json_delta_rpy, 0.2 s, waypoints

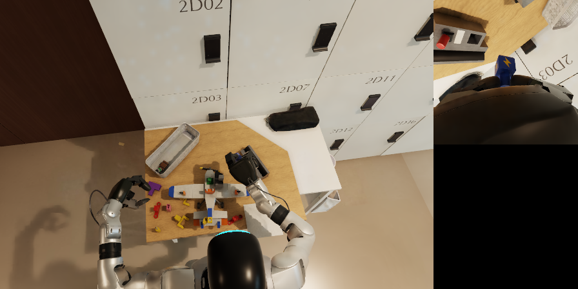R 405 -69 179, 78 1 -63, 38 80 47, 13, tips -28 74 128, -26 92 123, -56 43 54. L 283 254 195, 0 -77 -64, 100 0 0, 24, tips 7 68 130, 3 97 132, 43 42 58. Camera -32 39 1115, 47 -3 -88, -7 -100 0

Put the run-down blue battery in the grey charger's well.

{"right": {"position": {"x": 3.9, "y": -8.8, "z": -3.6}, "rotation": {"roll": 0.5, "pitch": -0.5, "yaw": -0.6}, "grip": 0.00, "index": {"index_x": -0.1, "index_y": 0.3, "index_z": 0.1}}, "left": {"position": {"x": -0.4, "y": 0.0, "z": 0.2}, "rotation": {"roll": 0.3, "pitch": -0.2, "yaw": -0.2}, "grip": 0.32, "thumb": {"thumb_x": -0.1, "thumb_y": 0.9, "thumb_z": -0.2}, "index": {"index_x": -0.2, "index_y": -0.9, "index_z": -0.3}}}
